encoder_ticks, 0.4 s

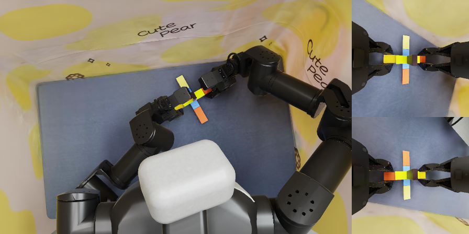R joints -61 -45 93 -90 -9 9 56, 370 -114 19, -19 38 -90, 90 43 0, 27. L joints -2 10 -44 -114 -52 73 -64, 316 -7 18, 18 -38 -91, -90 -44 1, 27. Camera 172 6 1255, 8 0 -100, -5 -100 0
1352,1540,3106,1026,1945,2156,2684,27,2020,2161,1548,749,1451,2875,1316,27

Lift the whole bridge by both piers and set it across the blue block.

1355,1545,3107,1038,1947,2149,2680,22,2017,2167,1546,752,1468,2875,1331,22
